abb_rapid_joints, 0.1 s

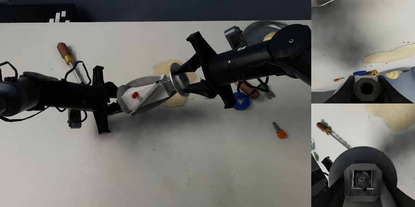R joints 27 105 -75 54 46 24, 387 -45 177, 26 66 -70, -53 -51 -68, 39. L joints 1 118 -64 -78 49 -40, 395 92 66, 23 -75 -62, 97 14 18, 26. Camera 66 22 640, 49 -1 -87, -1 -100 0
T_ROB_R: MoveAbsJ [26.6,105.3,-74.7,53.7,46.4,24.3], vmax, fine, tool0;
T_ROB_R: g_MoveTo 39.3;
T_ROB_L: MoveAbsJ [1.4,118.2,-64.1,-77.9,48.5,-40.3], vmax, fine, tool0;
T_ROB_L: g_MoveTo 25.7;

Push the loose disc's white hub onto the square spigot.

T_ROB_R: MoveAbsJ [27.1,105.4,-74.3,53.8,45.5,24.6], vmax, fine, tool0;
T_ROB_R: g_MoveTo 0.0;
T_ROB_L: g_MoveTo 0.0;
